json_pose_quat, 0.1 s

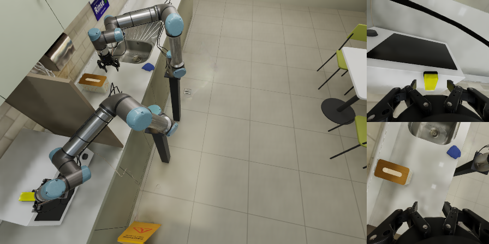R 373 73 309, -1 -1 -100, -95 -32 1, 79. L 389 974 317, 69 16 -71, -22 98 1, 88. Camera -353 928 1293, 10 -47 -87, -98 -21 0
{"right": {"position": [0.373, 0.073, 0.309], "rotation": [0.004, 0.814, -0.581, -0.001], "gripper": 0.079}, "left": {"position": [0.389, 0.974, 0.317], "rotation": [0.379, -0.101, 0.919, 0.046], "gripper": 0.088}}

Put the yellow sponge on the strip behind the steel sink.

{"right": {"position": [0.373, 0.073, 0.310]}, "left": {"position": [0.398, 0.975, 0.305], "rotation": [0.378, -0.102, 0.919, 0.044], "gripper": 0.087}}
